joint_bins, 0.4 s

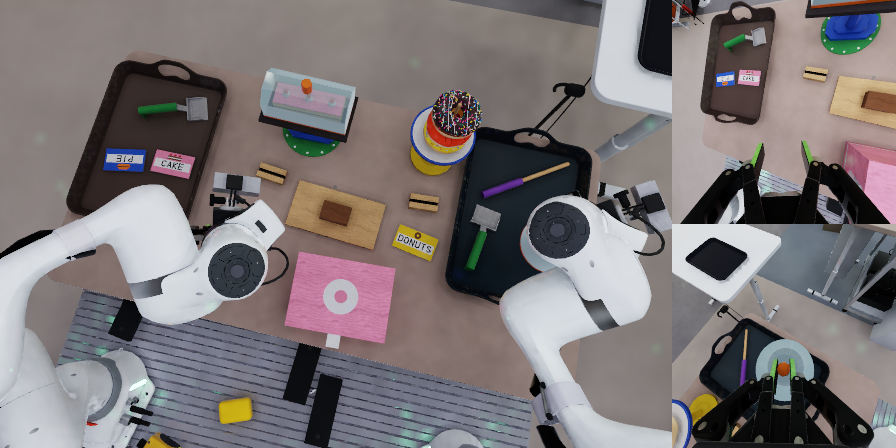R joints 39 -24 -30 -136 -53 119 96, 505 -483 226, 30 -50 -81, -86 -51 0, 22. L joints -46 -20 -1 -139 27 113 -67, 362 176 176, 26 33 -91, 22 -94 -27, 63. Camera 232 -73 1048, 21 5 -98, 22 -98 0

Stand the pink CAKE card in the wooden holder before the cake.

129 126 130 133 131 122 124 1 144 131 143 133 117 130 107 182
